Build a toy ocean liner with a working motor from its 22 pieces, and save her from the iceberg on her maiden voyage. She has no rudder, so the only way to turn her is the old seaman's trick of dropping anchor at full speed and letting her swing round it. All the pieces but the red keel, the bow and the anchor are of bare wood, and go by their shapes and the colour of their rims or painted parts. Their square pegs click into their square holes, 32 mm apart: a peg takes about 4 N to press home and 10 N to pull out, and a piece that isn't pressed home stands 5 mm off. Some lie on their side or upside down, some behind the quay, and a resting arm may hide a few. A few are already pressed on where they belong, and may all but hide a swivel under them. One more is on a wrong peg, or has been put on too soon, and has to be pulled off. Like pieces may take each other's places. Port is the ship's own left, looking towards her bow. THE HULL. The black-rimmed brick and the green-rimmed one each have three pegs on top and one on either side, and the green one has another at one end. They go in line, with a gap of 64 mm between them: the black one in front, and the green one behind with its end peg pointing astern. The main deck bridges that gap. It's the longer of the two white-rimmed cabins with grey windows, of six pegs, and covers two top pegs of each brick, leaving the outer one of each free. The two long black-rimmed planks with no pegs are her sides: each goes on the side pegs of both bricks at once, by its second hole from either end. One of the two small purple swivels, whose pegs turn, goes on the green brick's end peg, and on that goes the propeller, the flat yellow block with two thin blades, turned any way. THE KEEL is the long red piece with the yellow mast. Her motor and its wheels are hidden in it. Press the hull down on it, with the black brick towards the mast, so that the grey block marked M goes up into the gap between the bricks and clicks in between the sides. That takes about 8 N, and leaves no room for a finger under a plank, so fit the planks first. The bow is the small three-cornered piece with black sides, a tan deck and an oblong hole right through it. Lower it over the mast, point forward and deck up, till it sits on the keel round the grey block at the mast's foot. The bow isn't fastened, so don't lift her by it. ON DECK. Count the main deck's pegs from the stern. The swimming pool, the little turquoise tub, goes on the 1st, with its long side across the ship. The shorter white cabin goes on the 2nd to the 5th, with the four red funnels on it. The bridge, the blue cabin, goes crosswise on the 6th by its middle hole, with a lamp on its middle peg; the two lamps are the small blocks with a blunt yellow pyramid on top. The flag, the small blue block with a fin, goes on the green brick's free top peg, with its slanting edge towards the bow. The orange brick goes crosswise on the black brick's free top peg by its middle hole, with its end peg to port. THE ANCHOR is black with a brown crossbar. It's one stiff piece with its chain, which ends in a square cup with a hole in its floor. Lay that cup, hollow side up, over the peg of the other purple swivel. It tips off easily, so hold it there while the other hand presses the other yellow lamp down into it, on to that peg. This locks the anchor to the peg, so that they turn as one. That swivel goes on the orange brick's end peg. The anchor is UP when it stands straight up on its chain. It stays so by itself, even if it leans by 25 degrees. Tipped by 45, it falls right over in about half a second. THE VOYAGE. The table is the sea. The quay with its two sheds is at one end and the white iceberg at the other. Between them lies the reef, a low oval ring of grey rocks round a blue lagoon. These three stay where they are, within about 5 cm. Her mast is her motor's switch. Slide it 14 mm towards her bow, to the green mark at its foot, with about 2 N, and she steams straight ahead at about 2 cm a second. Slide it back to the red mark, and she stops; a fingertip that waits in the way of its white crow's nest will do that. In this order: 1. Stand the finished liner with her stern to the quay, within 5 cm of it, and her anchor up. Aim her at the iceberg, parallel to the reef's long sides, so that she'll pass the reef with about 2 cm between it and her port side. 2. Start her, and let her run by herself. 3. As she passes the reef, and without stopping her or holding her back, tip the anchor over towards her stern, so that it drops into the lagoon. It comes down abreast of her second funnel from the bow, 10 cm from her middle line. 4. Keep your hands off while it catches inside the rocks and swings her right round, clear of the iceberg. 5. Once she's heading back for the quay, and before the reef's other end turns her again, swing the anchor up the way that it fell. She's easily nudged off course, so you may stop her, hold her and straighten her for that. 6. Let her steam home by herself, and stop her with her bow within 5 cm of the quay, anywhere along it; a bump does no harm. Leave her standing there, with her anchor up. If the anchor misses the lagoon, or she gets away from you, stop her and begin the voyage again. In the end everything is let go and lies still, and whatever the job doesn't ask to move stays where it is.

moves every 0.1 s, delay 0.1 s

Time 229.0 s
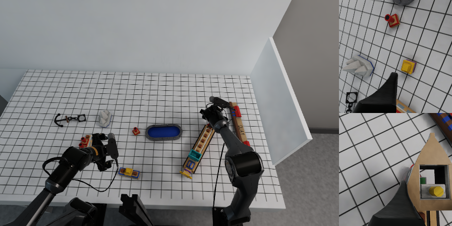C557 R566720383527585546585501448061 L445705336518584551527545415087

R498516498497500500490
R498513498497500500490
R498511497
R498509497
R498509498
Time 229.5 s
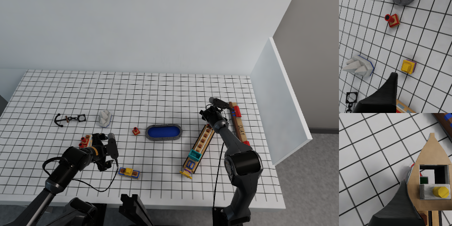C557 R566722383527585545585501448061 L445705336518584551527545415087

R498509498
R498509497
R498508498
R498508498
R498508498
R498508498
R498508497
R498507498
R498505498
R498505498
R498504498
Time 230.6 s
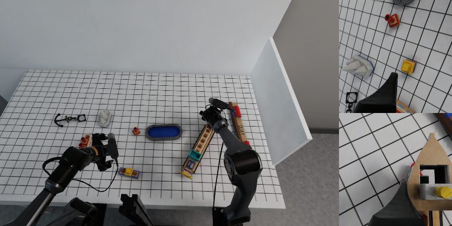C557 R566723383527585544585500448061 L445705336518584551527545415087

R498504498
R498504498
R498504498
R498504498
R498503498
R499503499
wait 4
R499502500
R498503500
R498503500
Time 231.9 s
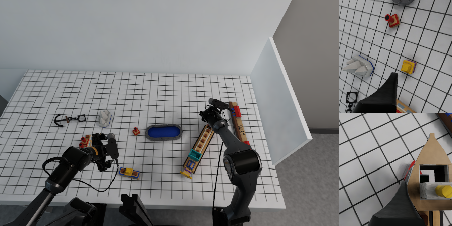C557 R566725383527586544585500447061 L445705336518584551527545415087

hold
hold
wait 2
R501502501
R501504501
R501507500
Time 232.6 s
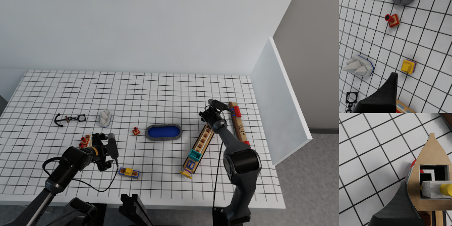C557 R566726383527586543585500447061 L445705336518584551527545415087

R501508500
R501508500
R501507501
R501507502
R501508502
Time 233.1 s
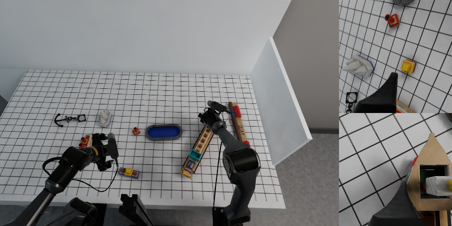C557 R565729383526586543585500447061 L445705336518584551527545415087

R501507501
R501507501
R501507501
R501507502
R501507502
